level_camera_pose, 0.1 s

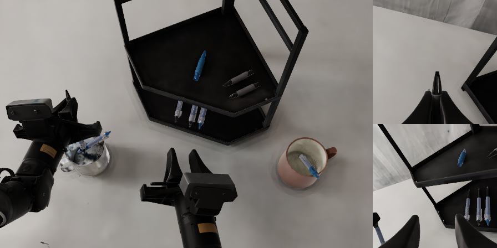R -6 775 257, -19 22 96, 91 41 8, 36. L -223 838 383, 15 42 89, 97 -22 -6, 10. Camera 980, 0 92 38, 100 0 0
R498694314481522596591541508036 L444709346515542589597478494010

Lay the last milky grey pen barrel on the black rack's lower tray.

L444702349516543589598479492000
